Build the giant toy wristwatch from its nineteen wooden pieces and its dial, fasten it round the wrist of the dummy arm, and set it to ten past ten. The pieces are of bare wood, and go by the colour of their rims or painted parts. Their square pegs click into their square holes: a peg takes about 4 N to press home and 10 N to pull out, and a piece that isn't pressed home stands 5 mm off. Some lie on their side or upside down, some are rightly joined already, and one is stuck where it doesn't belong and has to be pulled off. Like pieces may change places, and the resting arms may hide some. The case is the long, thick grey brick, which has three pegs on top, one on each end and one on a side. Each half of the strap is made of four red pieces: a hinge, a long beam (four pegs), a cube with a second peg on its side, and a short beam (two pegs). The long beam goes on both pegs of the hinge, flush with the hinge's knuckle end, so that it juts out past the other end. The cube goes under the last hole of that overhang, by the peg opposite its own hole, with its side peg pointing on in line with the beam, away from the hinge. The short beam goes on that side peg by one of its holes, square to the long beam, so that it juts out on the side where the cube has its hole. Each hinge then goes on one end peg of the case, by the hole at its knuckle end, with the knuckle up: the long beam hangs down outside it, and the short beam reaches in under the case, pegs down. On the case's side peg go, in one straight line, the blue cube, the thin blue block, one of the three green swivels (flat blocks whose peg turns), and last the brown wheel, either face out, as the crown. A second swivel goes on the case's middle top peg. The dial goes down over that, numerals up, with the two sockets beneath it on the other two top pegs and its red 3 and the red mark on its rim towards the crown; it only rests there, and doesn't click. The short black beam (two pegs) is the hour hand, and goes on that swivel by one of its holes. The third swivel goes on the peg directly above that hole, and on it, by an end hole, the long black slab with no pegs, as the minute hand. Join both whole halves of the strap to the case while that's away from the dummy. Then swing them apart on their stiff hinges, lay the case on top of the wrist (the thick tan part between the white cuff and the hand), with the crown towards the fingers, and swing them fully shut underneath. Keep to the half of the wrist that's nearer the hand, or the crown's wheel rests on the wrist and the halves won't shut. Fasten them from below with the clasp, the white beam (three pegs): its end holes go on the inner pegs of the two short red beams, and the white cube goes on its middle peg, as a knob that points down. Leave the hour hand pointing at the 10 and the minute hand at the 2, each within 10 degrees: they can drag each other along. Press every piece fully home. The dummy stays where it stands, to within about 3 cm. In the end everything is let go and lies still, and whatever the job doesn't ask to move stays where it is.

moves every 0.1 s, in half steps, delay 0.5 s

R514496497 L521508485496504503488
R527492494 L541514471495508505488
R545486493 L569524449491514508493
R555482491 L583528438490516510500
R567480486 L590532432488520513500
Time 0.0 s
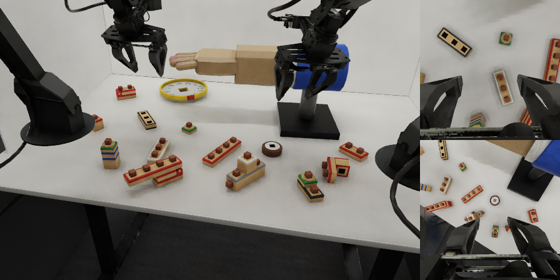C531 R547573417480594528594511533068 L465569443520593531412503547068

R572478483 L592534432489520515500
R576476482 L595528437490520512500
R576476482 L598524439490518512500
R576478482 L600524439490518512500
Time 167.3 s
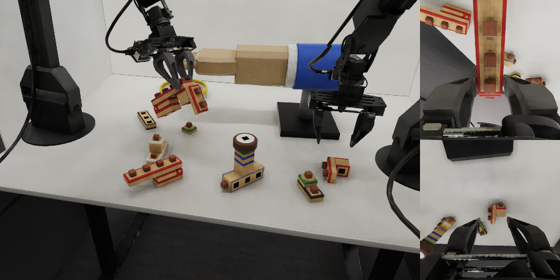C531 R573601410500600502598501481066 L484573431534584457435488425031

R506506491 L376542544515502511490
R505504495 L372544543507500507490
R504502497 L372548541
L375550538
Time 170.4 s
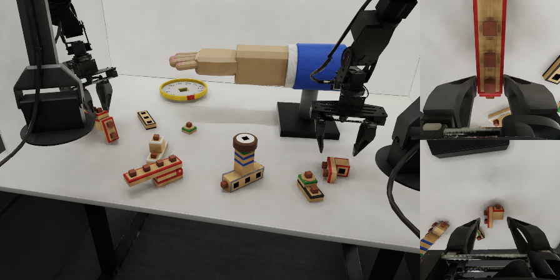C531 R575604409501600501598499480066 L429601450517597485432501427031

L503502495
L503502493
L503502493
L503500495
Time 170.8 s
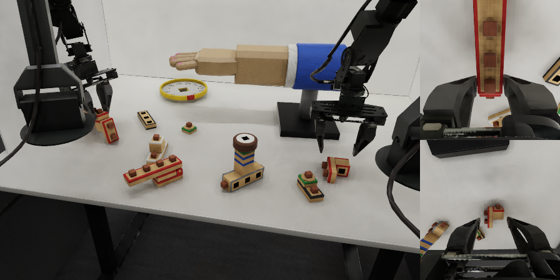C531 R575604409501600501598499480066 L430601450518597485432501426031

hold
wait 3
L500500502500500500522
L500500502500500500522
L498500502500500502519
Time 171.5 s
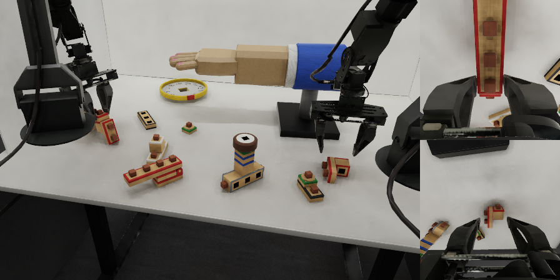C531 R575604409501600501598499480066 L430601449518597484432500426031

hold
hold
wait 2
L500474500498504500500
L498446498498510500500
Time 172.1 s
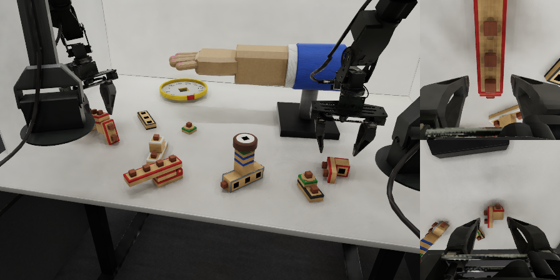C531 R575604409501600501598499480066 L430601449518597484432500426052

L517444474492534500500
L537458452488556500500
L555478431482570502500
L561490420480574502500
L558496417480574502500
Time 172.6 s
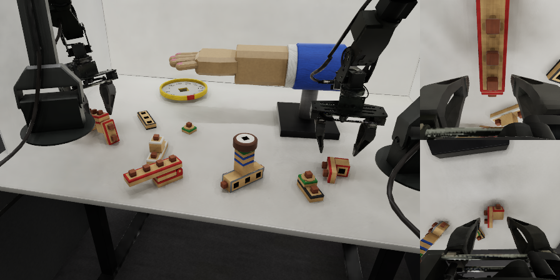C531 R575604409501600501598499480066 L430599448517597481431499428052

L558496417480574502500
L558498417478576502500
L556498417478576502500
L556498415478574502500
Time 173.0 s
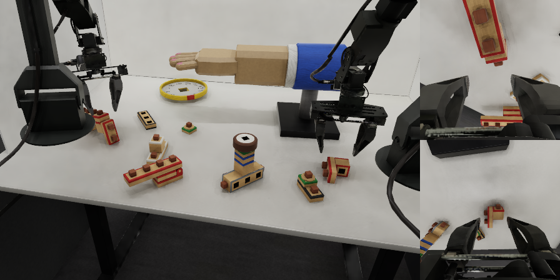C531 R575604409501600501598499480066 L438594438507594467409493459052

L556498415478574502500
L556498415478574501500
L554500415478576501500
L554504415476574503500
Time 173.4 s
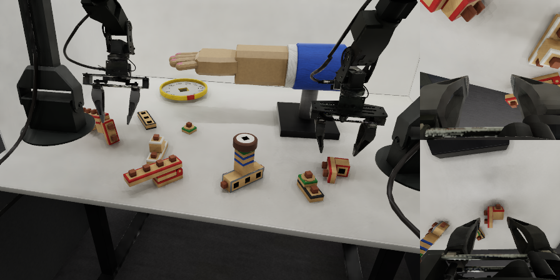C531 R575604409501600501598499480066 L448594423488589456401489505052

L552506414476574505500
L538524425480560504500
L527540441484546501500
L512532467490524502500
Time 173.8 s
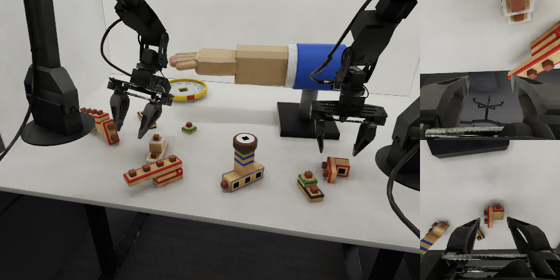C531 R575604409501600501598499480066 L459593409467584456414492550052

L503516485496510501500
L499504496
hold
hold
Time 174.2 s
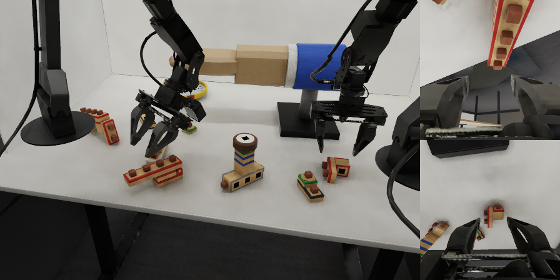C531 R575604409501600501598499480066 L466597396450578463440499580052

hold
R500504500
R500510498 L497500496
R500514500
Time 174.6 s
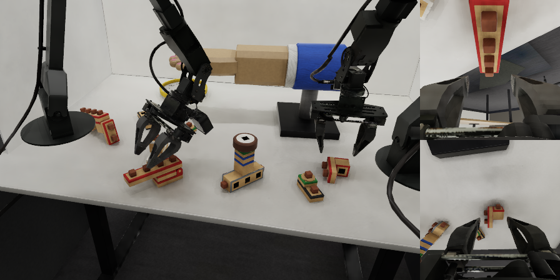C531 R575604409501600501598499480066 L467598394448578465443499582052

R502516498
R502516498
R503518495
R503518495
R503518495
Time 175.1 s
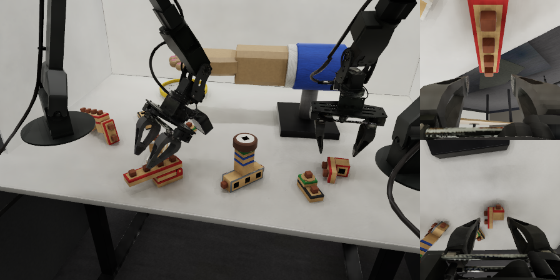C531 R575605410501600502598500480066 L467599394448578465444500583052

R503518493
R503514495
R503512495 L496504499
R503514495 L495508497
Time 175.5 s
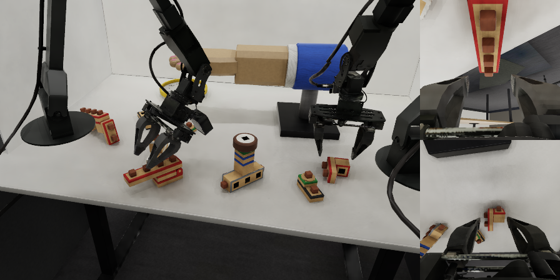C531 R575607410501600502598500480066 L466599394448578464444500583052

R503514495 L493512497
R501514494 L491512498
R503514493 L491512496
R501514494 L491512496
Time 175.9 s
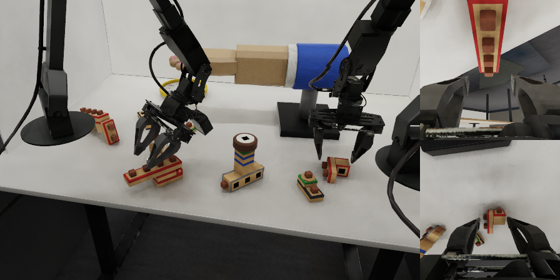C531 R575609410501600502598500479066 L466599394448577464444500583052

R501514496 L491512496500498500500
R501514496 L491512496
R501514496 L491512496
R503510495 L493510497
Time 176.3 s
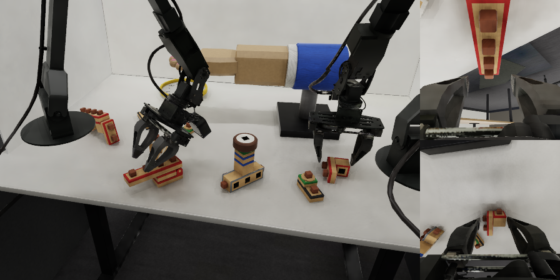C531 R575611410501600502598500480066 L465601393448577464444500583052

R501508496 L493508497
R501508494 L493510495
R501508494 L491512496
R501506496 L491512494
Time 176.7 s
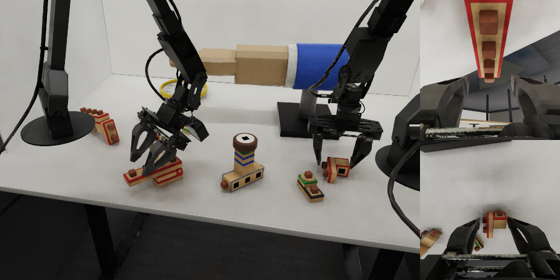C531 R575613410501600502598500480066 L464603392448577464444500583052

R501506496 L491512494
R501506496 L491512494
R501508496 L491512496
R501506496 L493508497
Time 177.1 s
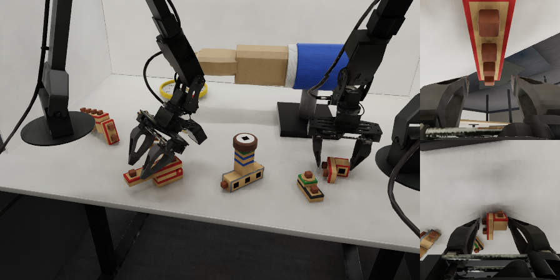C531 R575614410501600502598500480066 L463604391448578464443500582052

R501504496 L493508497
R501502496 L491508494
R501502494 L493508495
R501502496 L495504497
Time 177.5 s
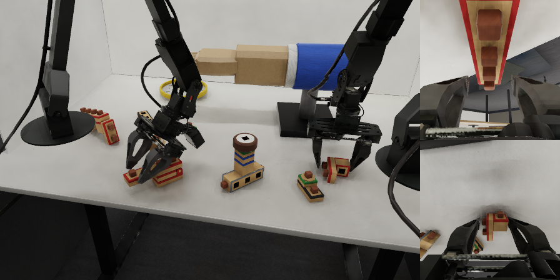C531 R575615410501600502598500480066 L462606391448578464443500582052

R501502496 L498502498
R501502496
hold
hold
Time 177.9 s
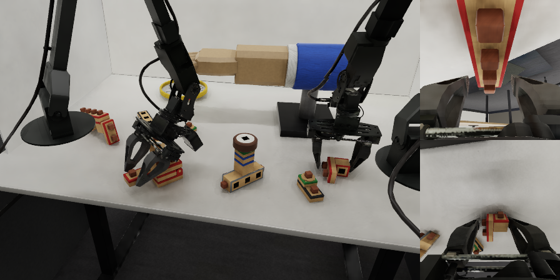C531 R575615410501600502598500480066 L461608390448578464443500582052

hold
R500500498500502500460 L500500500498498500460
R502500500500502500460 L500500500500498500460
R500500500500502500460 L498500500500500500462
R500500500500500500460 L498500502500500500470
R500500500500500500460 L500500500500500500470
L500500500500500500470
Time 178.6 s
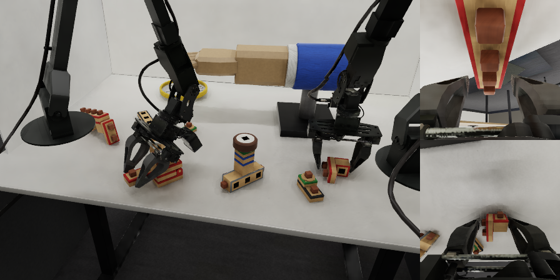C531 R575616410501600502598499479058 L460608390448577464443500582035

hold
hold
hold
hold
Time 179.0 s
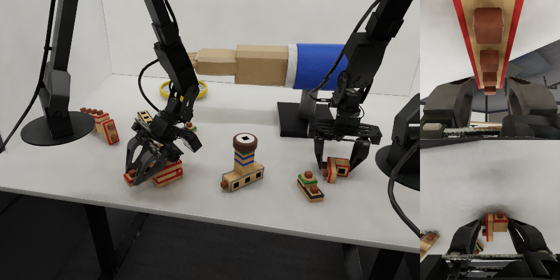C531 R575616410501600502598499479058 L460608390448577464443500582031

R498474500500498502490 L500480502500498500490
R496448501501494504490 L500460500
R485438507502476512490 L522444510494482491490
R471442510504458520490 L542438516490468482490
R462454514504448528490 L562446524485454475490
R457460521506444529490 L574456530484450473490
R454462526506444531490 L578462531484448471490
R452462526507442533490 L580462532486448470490
R454462526507440533490 L581462534485448468490
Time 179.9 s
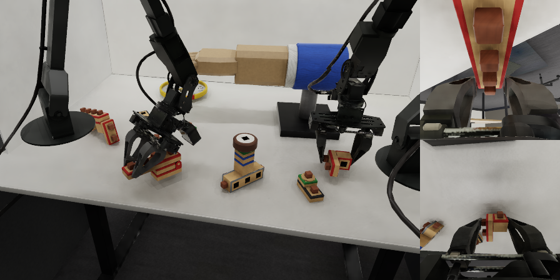C531 R573608408495600500600505494058 L462600390453577456436505577031

R454464526505440534490 L581460534485448468490
R453466522503440534490 L581460534485446468490
R451466522503438534490 L581460536486446470490
R453466520503438534490 L581460536486448470490
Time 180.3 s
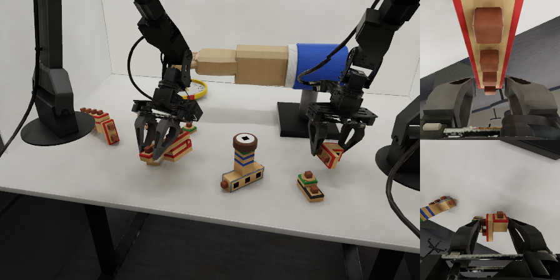C531 R566603409478597495592523531058 L473594394482576437418523552031

R451466520505436534490 L579458539485448468490
R451464518505436534490 L579458539485448468490
R446464517505434534490 L577460539483446469490
R448464517503434534490 L575462536482448471490
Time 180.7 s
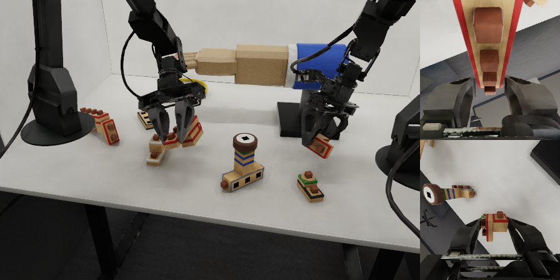C531 R559598411462591484568539563058 L486588398515569429411541520031

R448464517503432534490 L574462534482448471490
R448462517505432534490 L572462534484446471490
R448462515505432534490 L573462536484446471490
R448462513505432534490 L573464538482446471490
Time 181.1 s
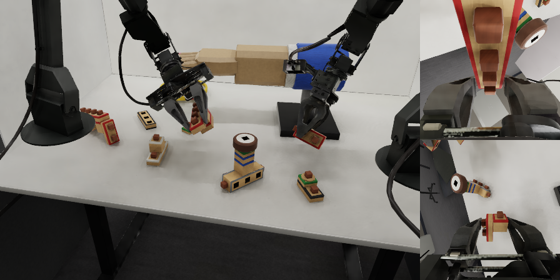C531 R553593413454583469531547582058 L499581404548556433418556488031

R447460511505432534490 L575466538482448471490
R442454508504444528490 L573482528487460476490
R439452502502456522490 L568496525490470484490
R455464501503474514490 L544500515496484491490
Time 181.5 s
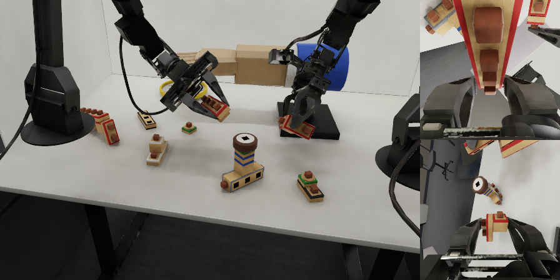C531 R545588415454574451486548586058 L511575409576539448437565457031

R474476503504488507490 L522498510499492494490
R487484507503496505490 L510494508
R489486506503496505490 L507492507
R489486506503498505490 L507494503
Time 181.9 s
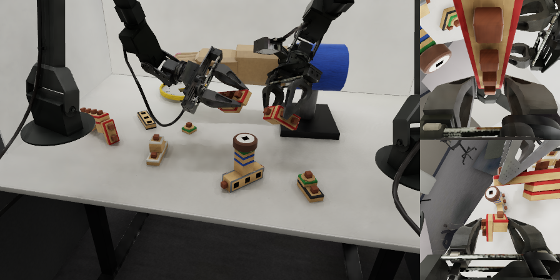C531 R537583415462568437452543576058 L522572415591524467460567437031

R487488507503498505490 L507494503
R491490504 L506496501
R493492504 L504496501
R496494501 L504496501
